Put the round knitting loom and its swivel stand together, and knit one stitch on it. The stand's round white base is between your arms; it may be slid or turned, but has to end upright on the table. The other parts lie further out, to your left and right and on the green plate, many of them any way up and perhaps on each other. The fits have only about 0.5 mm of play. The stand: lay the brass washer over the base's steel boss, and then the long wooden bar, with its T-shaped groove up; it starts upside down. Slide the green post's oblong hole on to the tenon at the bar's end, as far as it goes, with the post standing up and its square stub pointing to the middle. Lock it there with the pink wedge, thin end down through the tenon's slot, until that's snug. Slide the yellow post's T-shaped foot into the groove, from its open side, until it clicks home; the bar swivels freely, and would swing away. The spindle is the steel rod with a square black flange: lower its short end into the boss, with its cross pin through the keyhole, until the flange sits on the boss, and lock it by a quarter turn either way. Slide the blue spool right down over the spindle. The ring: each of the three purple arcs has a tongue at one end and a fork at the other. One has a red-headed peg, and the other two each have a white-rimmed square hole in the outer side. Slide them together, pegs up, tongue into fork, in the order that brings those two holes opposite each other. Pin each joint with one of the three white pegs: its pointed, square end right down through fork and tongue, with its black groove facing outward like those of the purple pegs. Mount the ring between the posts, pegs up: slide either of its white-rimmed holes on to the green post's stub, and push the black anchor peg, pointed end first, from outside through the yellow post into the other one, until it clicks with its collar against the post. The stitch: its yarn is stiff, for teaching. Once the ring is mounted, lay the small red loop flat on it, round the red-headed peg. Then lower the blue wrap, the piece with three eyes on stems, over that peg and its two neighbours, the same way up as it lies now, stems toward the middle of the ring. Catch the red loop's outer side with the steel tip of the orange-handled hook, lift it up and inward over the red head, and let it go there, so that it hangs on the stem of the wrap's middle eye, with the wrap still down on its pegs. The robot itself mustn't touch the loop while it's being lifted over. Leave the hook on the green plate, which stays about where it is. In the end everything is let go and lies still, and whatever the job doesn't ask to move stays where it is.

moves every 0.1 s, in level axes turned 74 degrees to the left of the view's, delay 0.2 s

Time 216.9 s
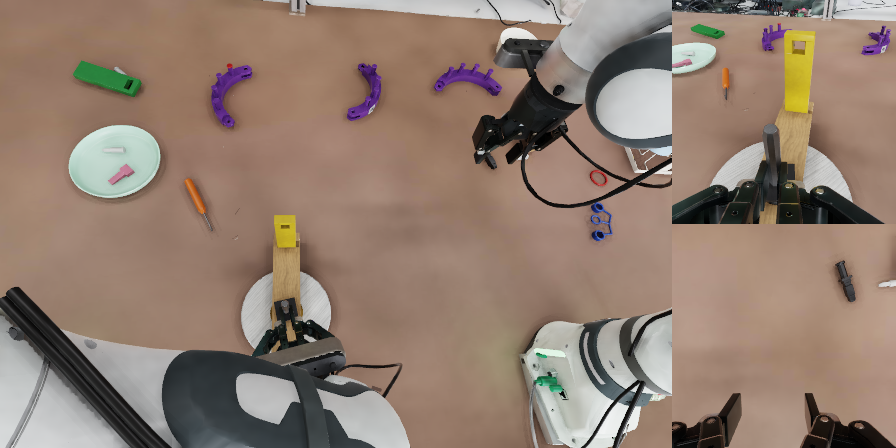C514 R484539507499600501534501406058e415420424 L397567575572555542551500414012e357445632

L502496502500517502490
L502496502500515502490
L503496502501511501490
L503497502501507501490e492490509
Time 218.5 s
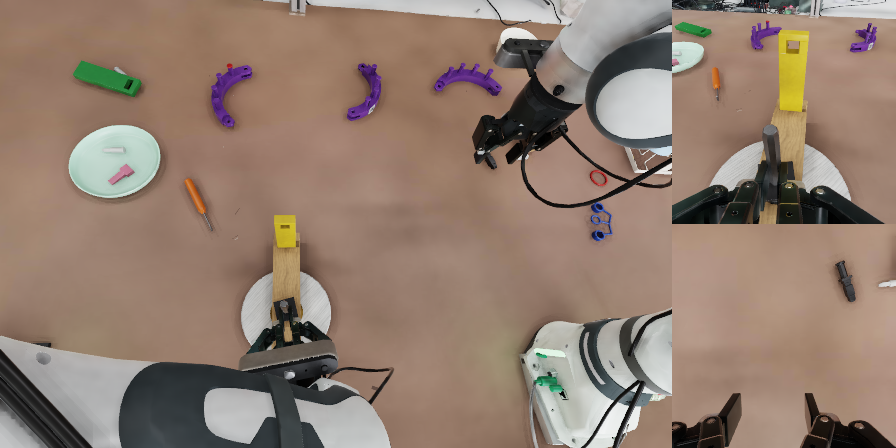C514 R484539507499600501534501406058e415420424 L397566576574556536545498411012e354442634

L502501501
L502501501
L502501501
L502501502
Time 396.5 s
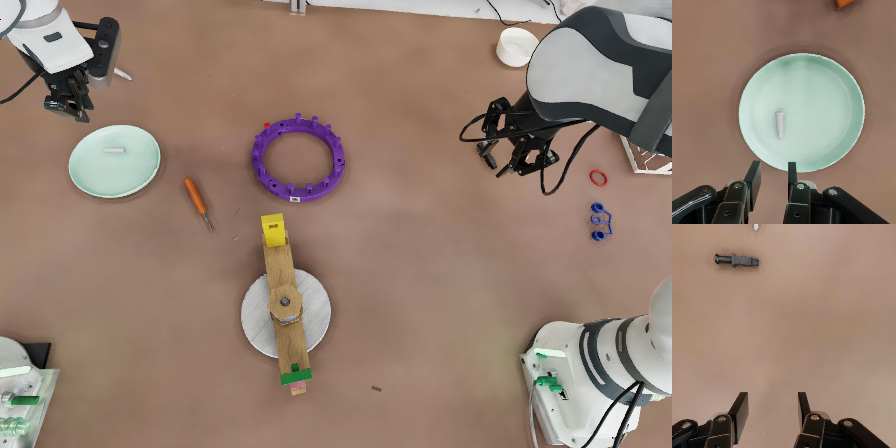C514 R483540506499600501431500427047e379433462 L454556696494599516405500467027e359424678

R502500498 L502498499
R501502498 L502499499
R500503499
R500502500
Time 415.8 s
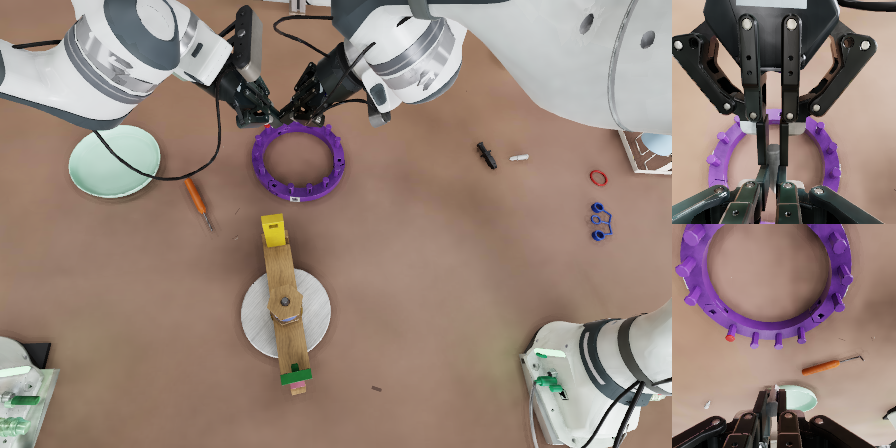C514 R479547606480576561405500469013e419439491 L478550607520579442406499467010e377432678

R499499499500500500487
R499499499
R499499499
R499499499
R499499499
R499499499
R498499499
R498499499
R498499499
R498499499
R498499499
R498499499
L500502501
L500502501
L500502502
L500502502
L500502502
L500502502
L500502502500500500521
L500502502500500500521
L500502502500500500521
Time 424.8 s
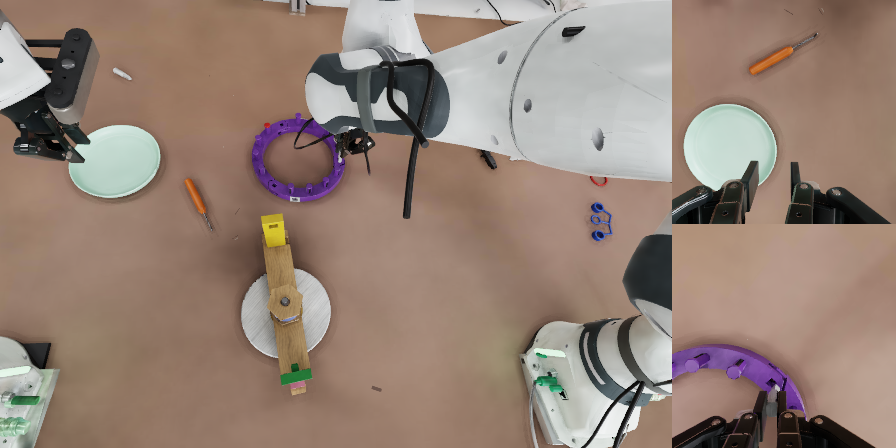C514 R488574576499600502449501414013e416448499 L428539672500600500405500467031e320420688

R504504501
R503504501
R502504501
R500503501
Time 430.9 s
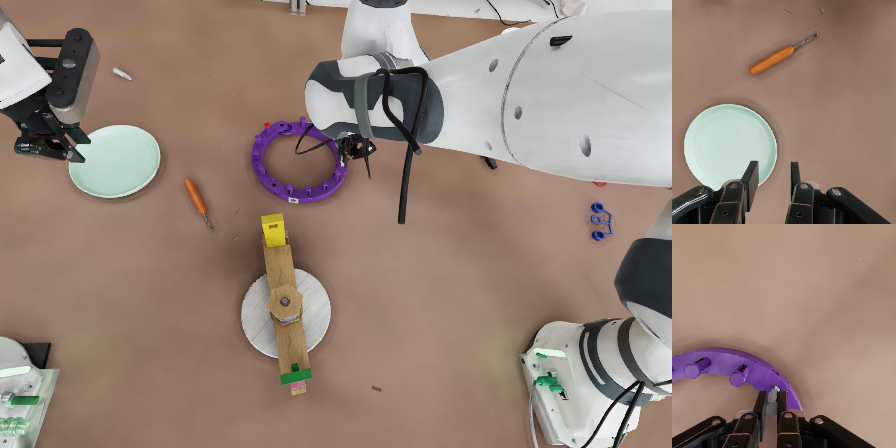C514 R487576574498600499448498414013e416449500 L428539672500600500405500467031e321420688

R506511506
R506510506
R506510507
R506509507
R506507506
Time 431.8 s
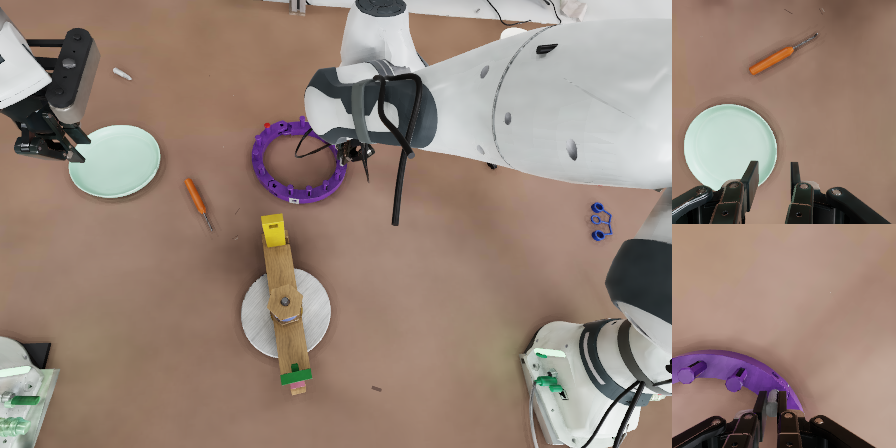C514 R487579574499600500448499415013e416450501 L428539672500600500405500467031e321420688

R502502503
R500502501
R500501500
hold
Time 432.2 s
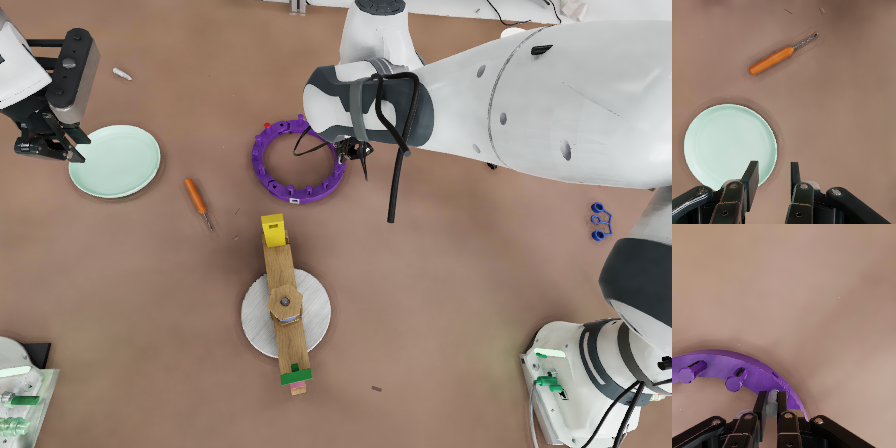C514 R488579576499600501448500415013e416451502 L428539672500600500405500467031e321420688

R499501499
R499501499
R499501499
R499501499
R499501499
R499501499
R499501499
R499501499500500500516 L517502502501496500500
R499501499500500500516 L533503503501493500500
R499486499500500500516 L557506506501486501500
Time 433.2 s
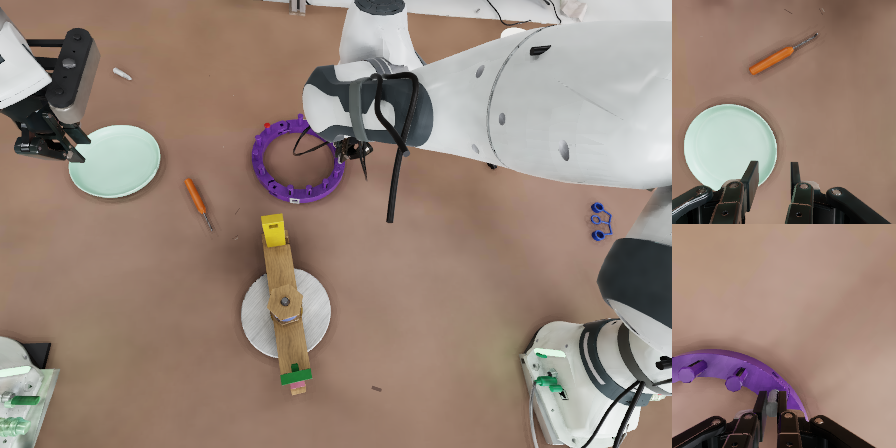C514 R488579576499600501448500414013e416451502 L428539672500600500405500467031e321420688

R500469499500500500508 L576509507502481502500
R510447506 L591512508502476503500
R519429510 L599515510503473504500
R532419514 L603515513504469504500
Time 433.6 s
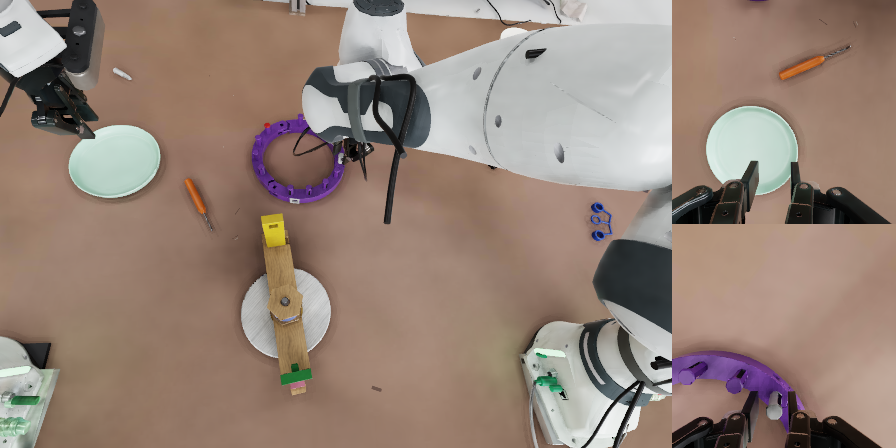C514 R489579576500600500448500414029e416451502 L438538674502600499409501459031e330419687

R543416516 L603514516505466505500
R554418510 L600512520505462506500
R562422503498502501500 L598509524505459506500
R554432474497502500500 L594507528505456506500
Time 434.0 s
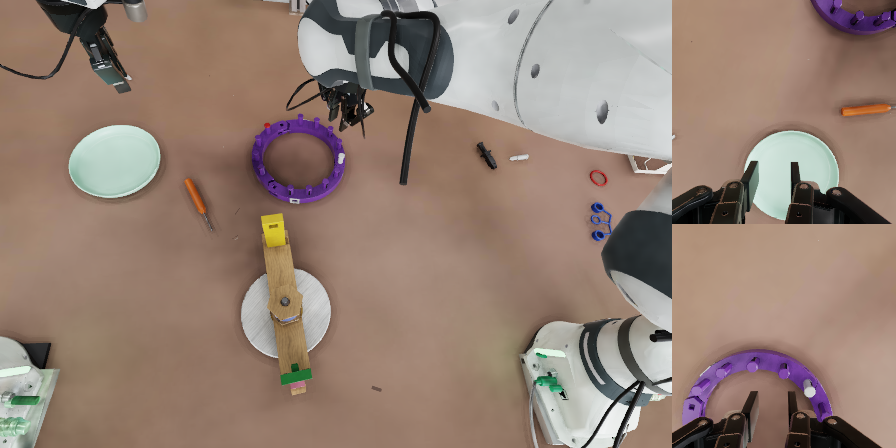C514 R497562582500600502450502413029e419449500 L466541676501600498425500434031e358422687

R543443450496502499500 L590506530505454506500
R515460426496501499500e499452452 L582507530505453506500
R488470412e488437432 L575507528504453506500
R463480405 L565508526503452505500
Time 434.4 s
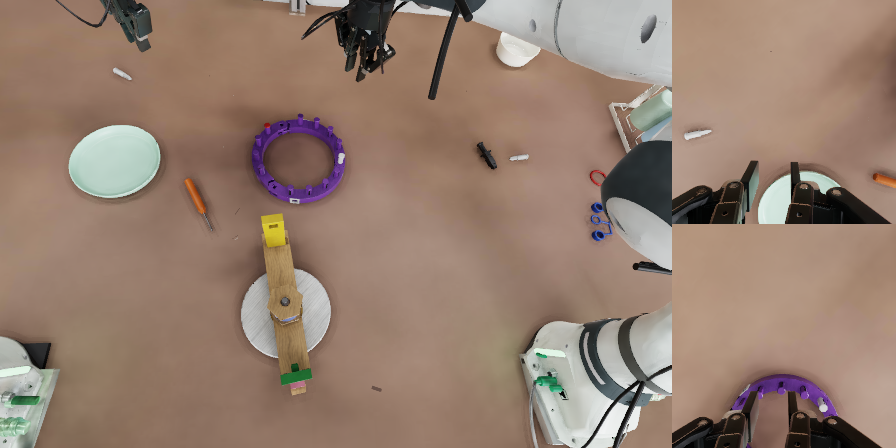C514 R517542578500600502448502414029e428447497 L496544685496600499465498406031e384437688

R447487402501500503500 L558508524502452505500
R435496402502500504500 L547509525501452505500
R430503408503500506500 L540510525501452504500
R434509435506499509500 L528506517501466503500
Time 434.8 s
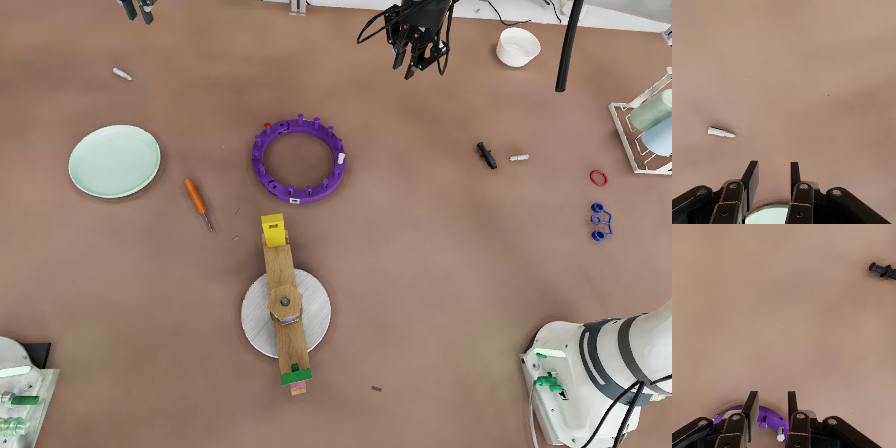C514 R517535554506600496448500415029e426434482 L513547695492600498513499401031e401453689

R430512441509498511500 L519508517501465503500
R432510438509498510500 L513509518500462503500
R435506437509498507500e532510360 L503513524500456504500
R437500439509498506500e512517369 L495517530500453504500
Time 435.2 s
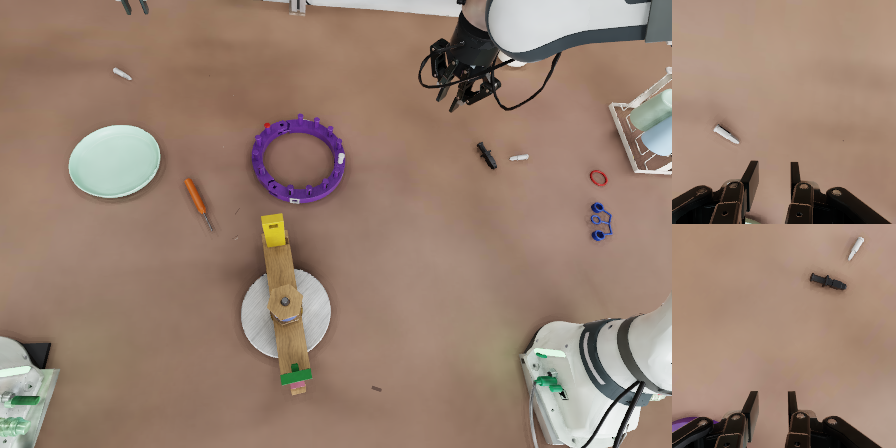C514 R505537530505600492447496415029e432422449 L521551703491599493550498413031e409467693

R445496447508499503500 L479526534500452504500
R453496453506499501500 L468534535499451503500
R465496469504499500500 L455538530499457503500
R475496482503499500500 L443537524499463503500
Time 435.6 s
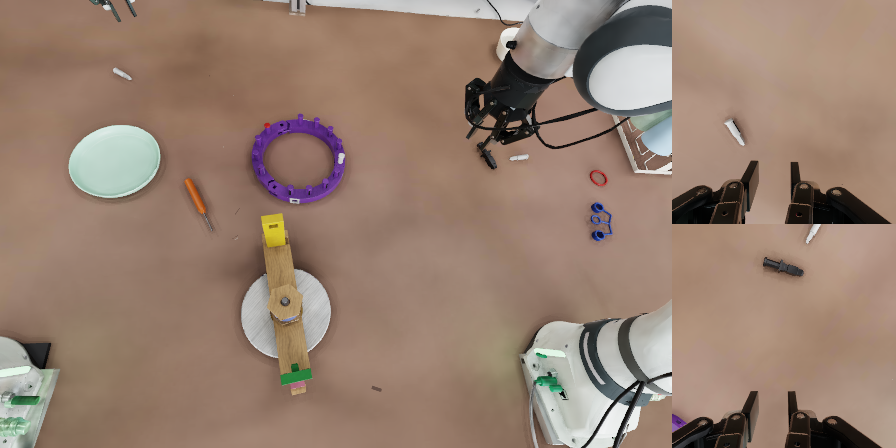C514 R493540515500600496448497415029e438422422 L521557712492599488580499440031e410470697

R483496491 L451529509499476503500
R489497495 L462523496500485502500
R491497495 L477509488500491501500
R491497495 L487499487501494501500
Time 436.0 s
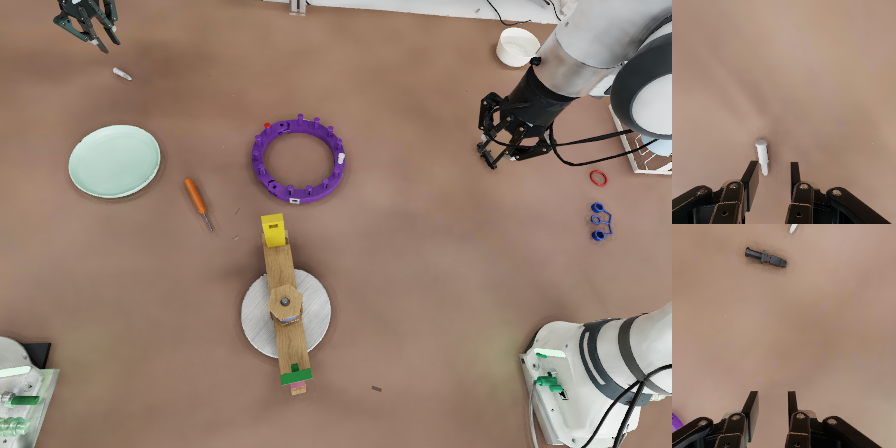C514 R486539508498600500448499415029e436425409 L511573724496599484596499472031e407464700

R491497496 L492492488501496501500
R492496498 L495488489501497501500
R494495500 L495488491501497500500
R497495501 L495489492501497501500
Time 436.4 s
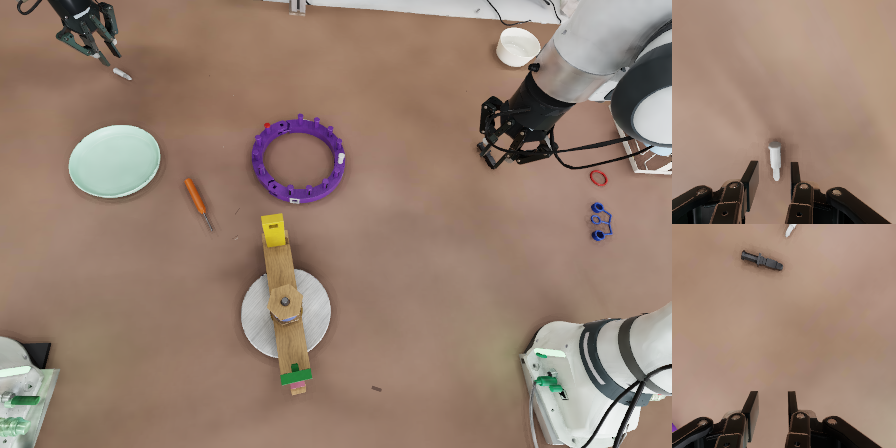C514 R485540507500600498448498415029e436426408 L507578723496599483597500477031e406462699

R499497501 L494491493
L495494496
R502502501 L496498499
R502503500 L498500502
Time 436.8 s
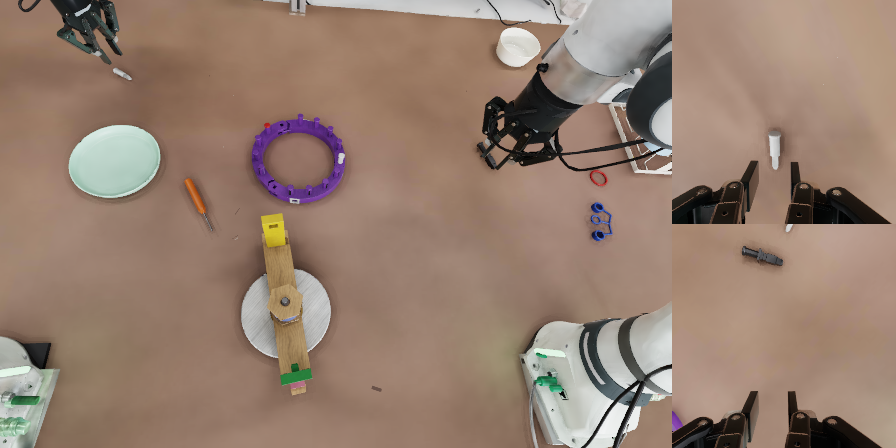C514 R484538507500600501448500414029e436428404 L506575721496599483598500479031e405460698

R502503500 L500502503
R502503500 L501502502
R502502501 L502502501
R502502501 L502502500
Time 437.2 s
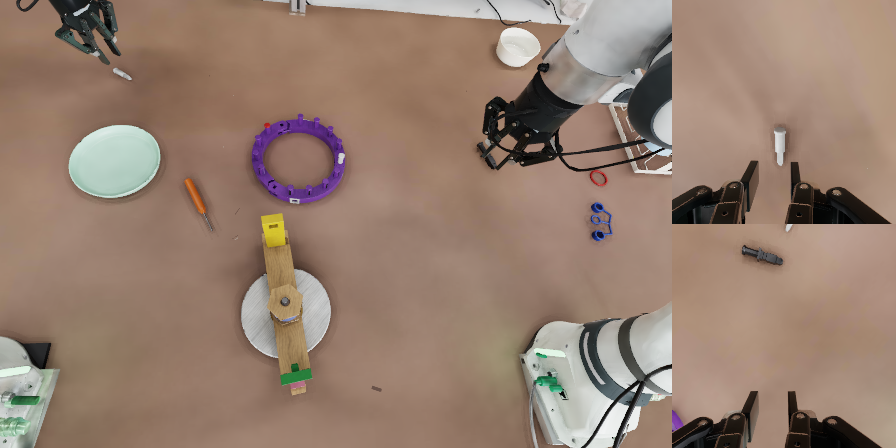C514 R483538507500600501448500414029e436428403 L505574721496599484598501480031e404458697

R503502501 L502502500
R503501501 L502502500
R503501501 L502502500
R503500501 L502502500
R503499502 L502502501
R503499502 L502502501
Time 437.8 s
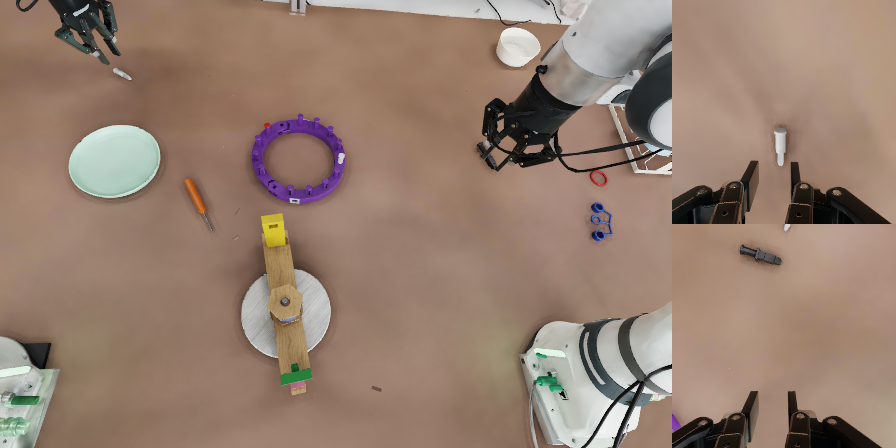C514 R483539506499600500448499414029e436428404 L505575721496599484598501480031e404458697

R503498503 L502502501
R502498502 L502502501
R501499502 L502501501
L502501501
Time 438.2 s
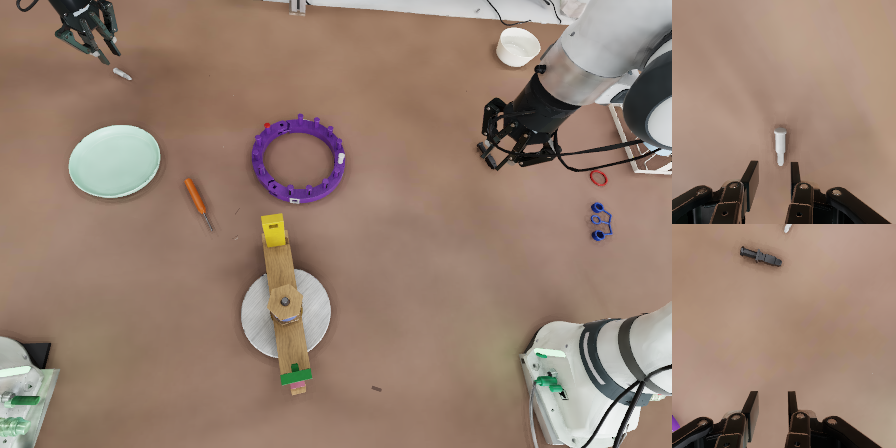C514 R484539507500600500448499414029e436428405 L505575721496599484598501480031e404459697

L503500501
L503500501
L502500501
hold
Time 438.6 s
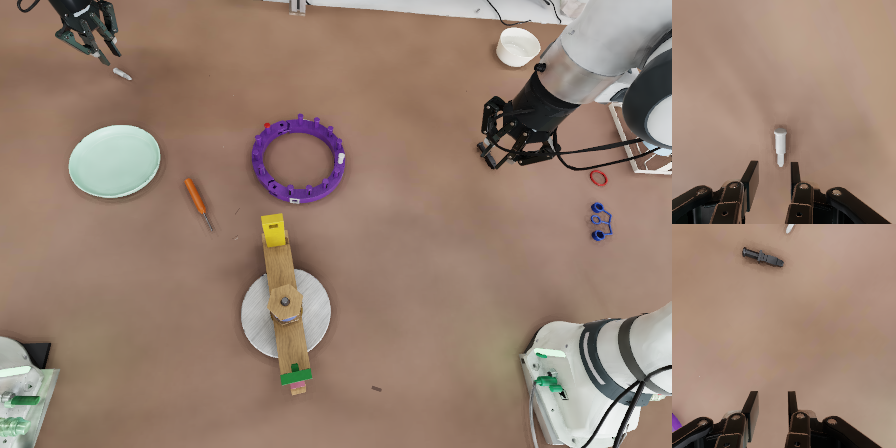C514 R484539507500600500448500414029e436427405 L505575721496599484598501480031e404459697

hold
L500509499
L500517497
L501518497
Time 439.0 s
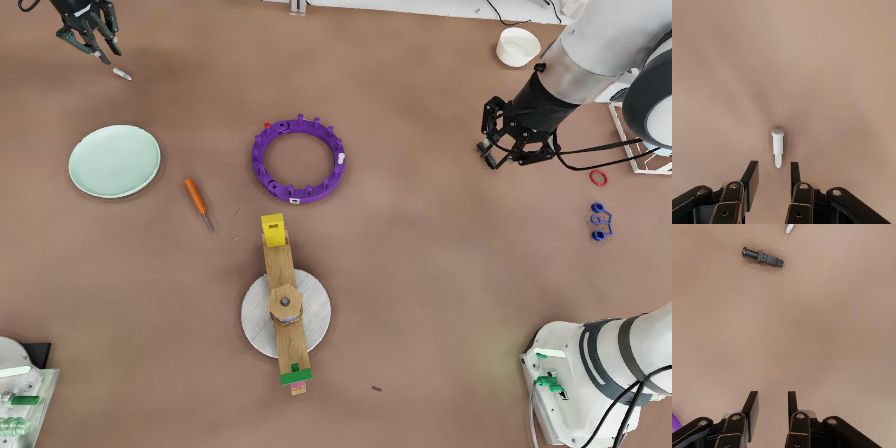C514 R484539507500600500448500414029e436427405 L506575721496599484598501480031e405459697

L501520496
L501518495
L501514495
L501512495
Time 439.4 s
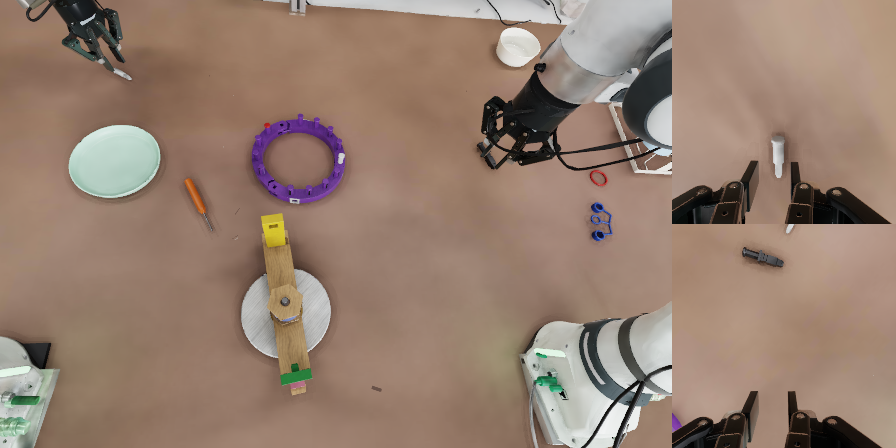C514 R484539507500600500448500414029e436427405 L505581721495599485598502480031e406462697

L501509495
L501508495
L502507495
L502507495
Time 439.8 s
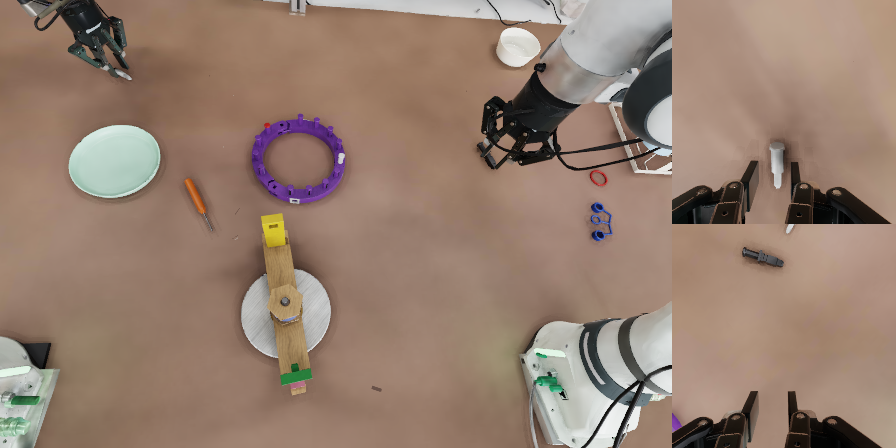C514 R484539507500600500448500414029e436427405 L505585721495599485598502479031e407464697

L502508495
L501506495
L501504496
L501501496
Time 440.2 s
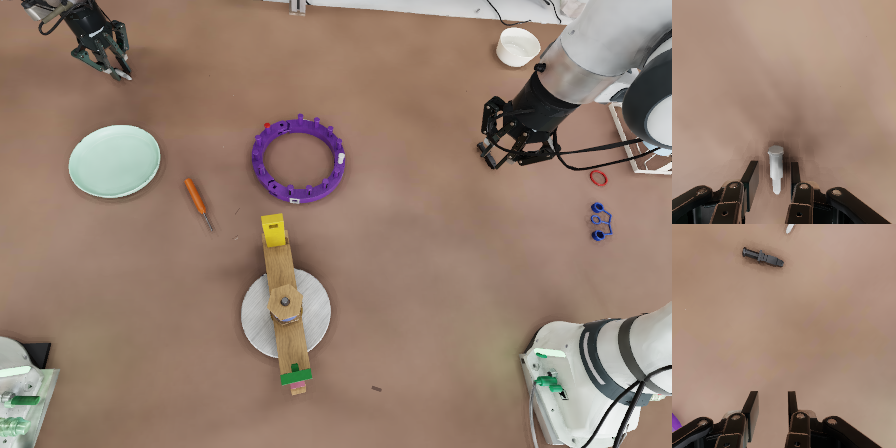C514 R484539507500600500448500414029e436427405 L505587720495599486598502479031e407465697

L502500496
L502500496
L502500496
L501500496
L501500497
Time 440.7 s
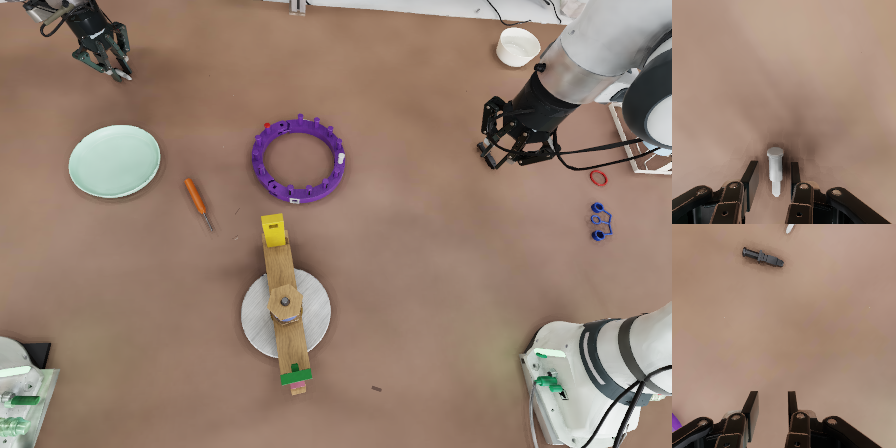C514 R484539507500600500448500414029e436427405 L505587720495599486598502479031e408465697

hold
hold
hold
hold
